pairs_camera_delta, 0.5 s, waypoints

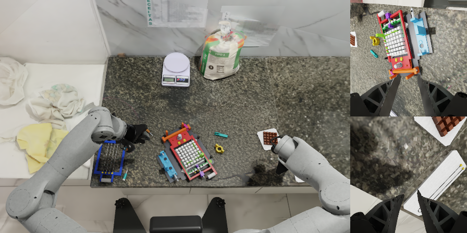R 501 218 1200, 30 37 88, 67 -74 8, 26. L -119 97 1106, 52 28 81, -82 44 37, 31. Camera 1236, 2 -47 -88

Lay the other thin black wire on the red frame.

R: position x=+92 y=+18 z=-8 rotation rx=-2.9 ry=+3.3 rz=+34.3 grip=-1 | L: position x=+0 y=+0 z=+0 grip=+1
